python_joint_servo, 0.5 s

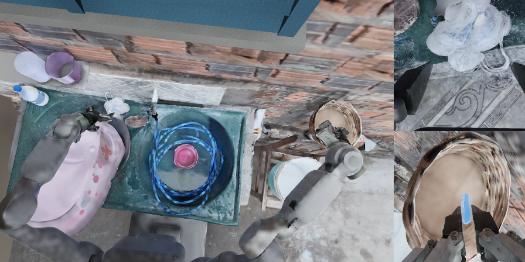R joints -100 -61 4 38 90 -2 -59, 634 -683 358, 47 -32 -82, 62 -54 57, 13. L joints 105 57 -41 -82 53 -25 -16, 655 338 106, 50 -18 -85, 33 94 0, 84. Camera 418 -153 1349, 14 1 -99, 12 -99 0
right.servo_j([-1.744, -1.065, 0.076, 0.662, 1.573, -0.038, -1.026])
right.gripper.move(0.013)
left.servo_j([1.830, 0.998, -0.711, -1.430, 0.932, -0.439, -0.278])
left.gripper.move(0.084)

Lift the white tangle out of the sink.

right.servo_j([-1.814, -1.038, 0.079, 0.582, 1.566, -0.014, -1.008])
right.gripper.move(0.000)
left.servo_j([1.830, 1.000, -0.707, -1.430, 0.929, -0.437, -0.280])
left.gripper.move(0.083)
